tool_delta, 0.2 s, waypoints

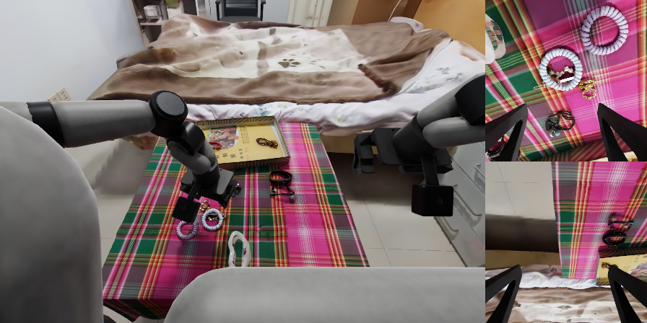R 263 312 284, 1 95 32, -100 1 2, 89. L -78 455 311, 2 100 2, -93 1 36, 72. Base. Camera 528, 0 72 70, 100 1 0

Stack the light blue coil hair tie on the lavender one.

L505500502500500503501 B500500500
